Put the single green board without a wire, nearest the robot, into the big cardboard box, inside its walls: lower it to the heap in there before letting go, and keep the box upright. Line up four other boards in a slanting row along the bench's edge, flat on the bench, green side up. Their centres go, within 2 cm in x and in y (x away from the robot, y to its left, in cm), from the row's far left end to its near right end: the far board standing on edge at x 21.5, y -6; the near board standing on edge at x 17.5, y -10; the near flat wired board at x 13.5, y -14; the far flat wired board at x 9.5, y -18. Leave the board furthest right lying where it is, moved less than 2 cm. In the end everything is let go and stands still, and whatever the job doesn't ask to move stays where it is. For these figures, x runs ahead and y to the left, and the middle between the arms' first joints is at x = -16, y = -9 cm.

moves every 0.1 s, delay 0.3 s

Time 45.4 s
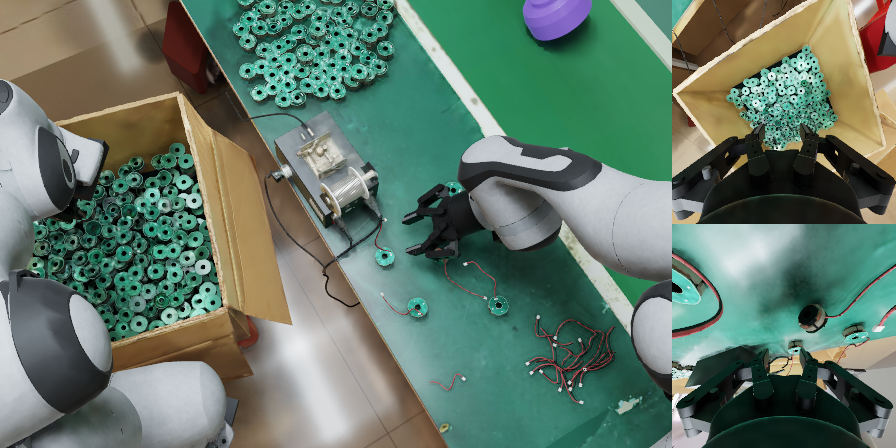C571 R533787342436577491507494400052e591652273 L390765350500600500481500402055e425634261

R530491534500512472500
R527495538501512473500
R517499532501510481500
R512504531502509483500
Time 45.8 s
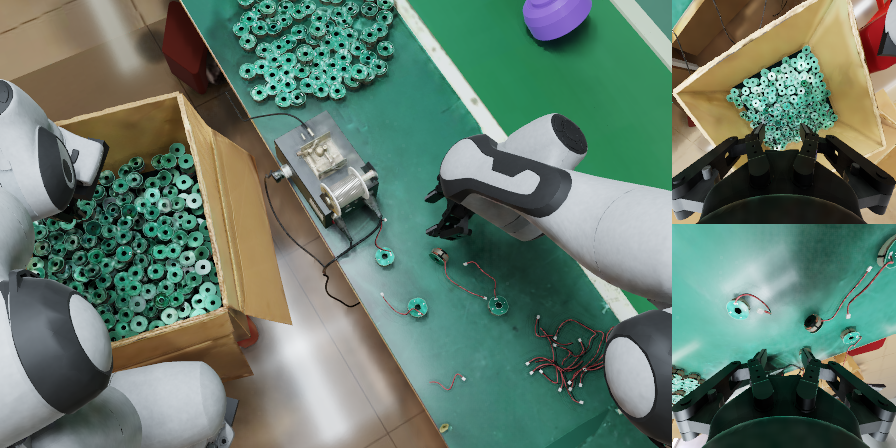C571 R543781349461592495495493400056e583646267 L390765350500600500481500402055e425634261

R511508528501508485500
R511510528501507485500
R508512526500506488500
R505516522500505490500
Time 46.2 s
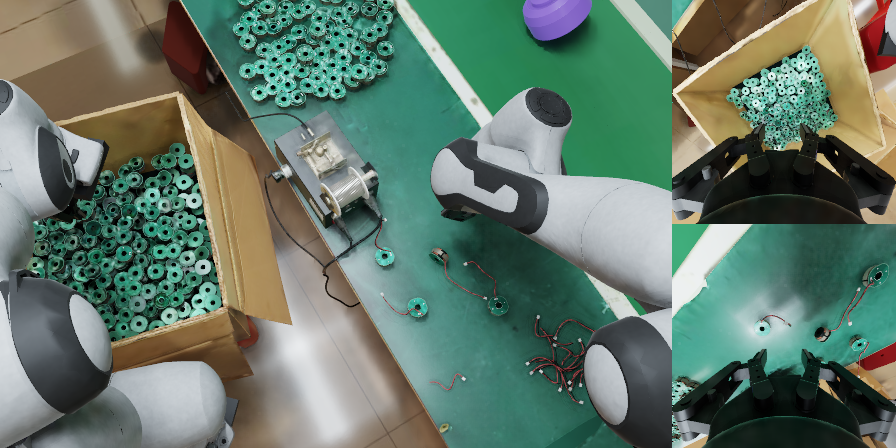C571 R549779357479598499486496401056e579646267 L390765350500600500481500402055e425634261

R503519518499504491500
R501521516499503492500
R500521514499503492500
R500520514499503493500
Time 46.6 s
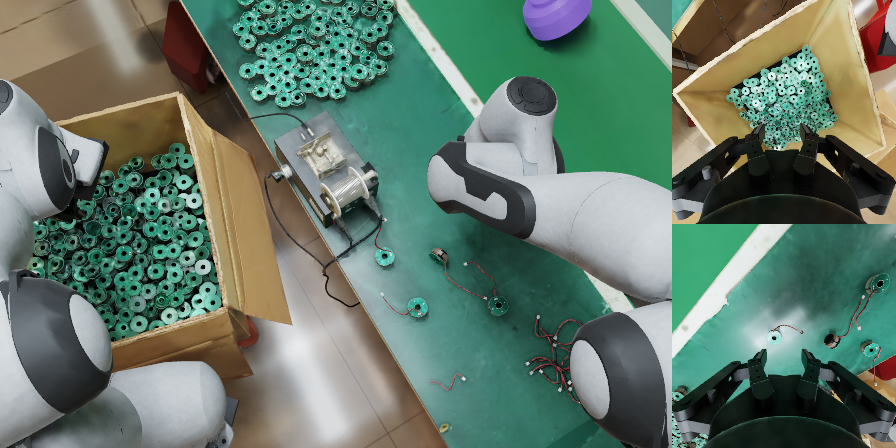C571 R553779361490599500480498402056e577647268 L390765350500600500481500402055e425634261

R500519514499503493500
R499517513499502494500
R498515512500502495500
R496513510500501496500
